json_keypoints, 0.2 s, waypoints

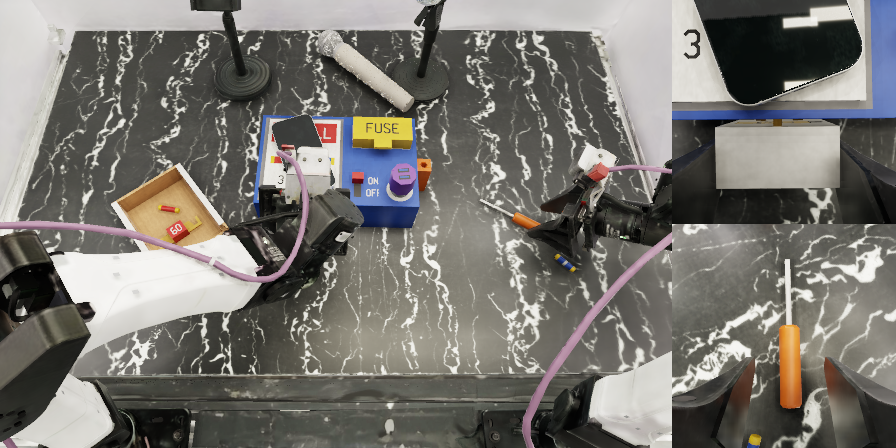R 322 -336 43, 47 72 -50, 83 -56 -1, 53. L 309 44 55, 79 -3 -61, -4 -100 -1, 72. Camera -2 1 717, 42 0 -91, 0 -100 0
{"right": {"points": [265.2, -422.3, 103.6, 291.8, -315.4, 43.6, 352.4, -355.9, 42.5]}, "left": {"points": [213.9, 48.2, 128.4, 306.6, -1.6, 54.4, 310.5, 90.5, 54.9]}}

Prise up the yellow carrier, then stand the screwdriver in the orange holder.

{"right": {"points": [276.9, -414.4, 82.0, 300.6, -306.1, 23.3, 362.3, -344.3, 22.8]}, "left": {"points": [185.9, 49.9, 127.7, 279.5, 21.0, 53.8, 281.2, 72.0, 53.7]}}
